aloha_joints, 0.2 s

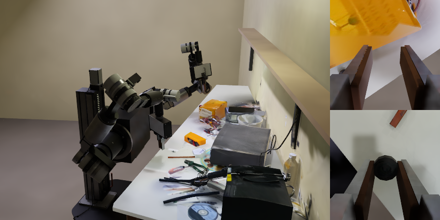R joints 53 84 -13 -100 141 74 32, 314 -138 77, 4 9 -100, 77 -64 -3, 17. L joints -28 49 -48 -96 -122 139 -34, 416 523 203, 20 -8 -98, -69 -72 -8, 22. Torso joints 237. Base. Head 1 43. Camera 762 -1686 866, -25 90 -34, 96 27 0
[-0.491, 0.859, -0.830, -1.669, -2.135, 2.430, -0.602, 0.30, 0.930, 1.463, -0.220, -1.737, 2.459, 1.296, 0.563, 0.23, 0.237, 0.000, 0.000, 0.000, 0.025, 0.758]

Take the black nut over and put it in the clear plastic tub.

[-0.491, 0.859, -0.829, -1.670, -2.135, 2.429, -0.602, 0.30, 0.931, 1.490, -0.224, -1.694, 2.442, 1.236, 0.622, 0.00, 0.237, 0.000, 0.000, 0.000, 0.023, 0.757]
